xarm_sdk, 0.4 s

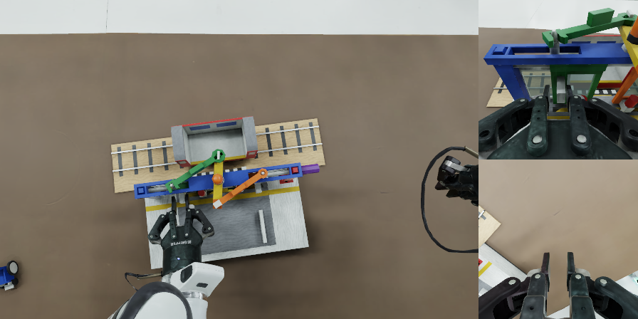R 494 -384 259, 0 0 -100, -59 -81 0, 20. L 472 134 138, 86 12 -49, 13 -99 -1, 26. Camera 454 15 873, 15 -1 -99, 0 -100 1
right.set_servo_cartesian([494.3, -383.5, 258.8, -180.0, -0.2, -36.2])
right.set_gripper_position(192)
left.set_servo_cartesian([471.8, 134.3, 138.3, -179.2, -60.3, 6.7])
left.set_gripper_position(250)

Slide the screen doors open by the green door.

right.set_servo_cartesian([494.3, -383.7, 258.6, -180.0, -0.2, -36.1])
right.set_gripper_position(189)
left.set_servo_cartesian([471.5, 133.0, 136.8, -179.5, -60.1, 7.0])
